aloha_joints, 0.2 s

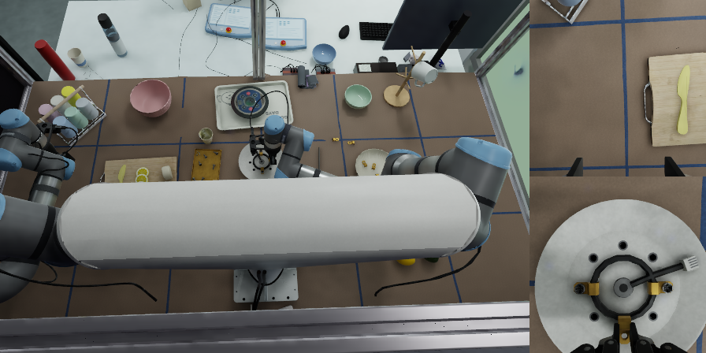R joints 32 -42 80 -88 111 -25, 477 -50 61, 0 -1 -100, 100 3 0, 15. L joints -87 -80 -104 -80 -135 4, 390 809 215, -13 2 -99, -4 -100 -2, 88. Camera -165 23 1438, 37 -2 -93, -4 -100 1
[-1.512, -1.402, -1.815, -1.401, -2.359, 0.070, 1.00, 0.559, -0.729, 1.405, -1.542, 1.939, -0.441, 0.17]

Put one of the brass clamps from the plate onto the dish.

[-1.512, -1.402, -1.815, -1.401, -2.359, 0.070, 1.00, 0.557, -0.730, 1.396, -1.532, 1.938, -0.438, 0.01]
